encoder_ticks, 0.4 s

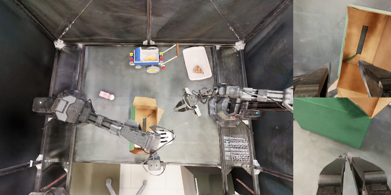R joints -16 -27 62 79 33 -102, -23 -146 140, -34 74 -58, 91 41 -1, 0. L joints -20 33 -46 4 96 61, -160 -38 219, 3 -13 -99, -14 98 -14, 45. Camera -144 -1 987, 21 1 -98, 2 -100 -1
1863,1744,2752,2948,2424,888,0,1825,2423,1524,2098,3144,2742,45

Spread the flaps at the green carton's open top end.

1863,1744,2752,2948,2424,888,0,1839,2377,1578,2089,3130,2531,46
